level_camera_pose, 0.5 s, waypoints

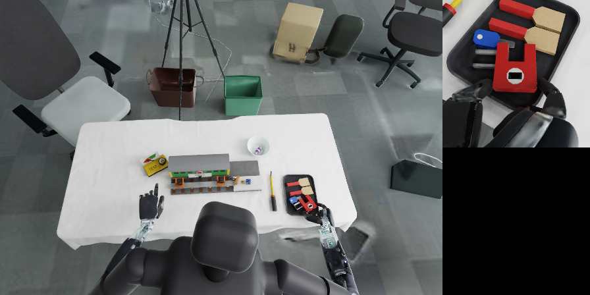R 443 1174 289, -31 78 55, 86 -1 51, 59, tips 18 2 126, 22 88 147, 6 39 86, -11 34 83, -29 33 81. L -252 1035 325, -7 55 83, -16 -83 53, 56, tips -35 -3 127, -37 80 145, -11 34 85, 6 36 82, 22 39 80. Camera 1197, 1 89 46, 100 -2 0
R611793322469578555586499551059t500500500i500500500m500500500r500500500l500500500 L437759331493555583484417553056t500500500i500500500m500500500r500500500l500500500

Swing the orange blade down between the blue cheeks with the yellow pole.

R607782320475573563578477558046t500504501i500495500 L437759331493555583484417553060i500499500
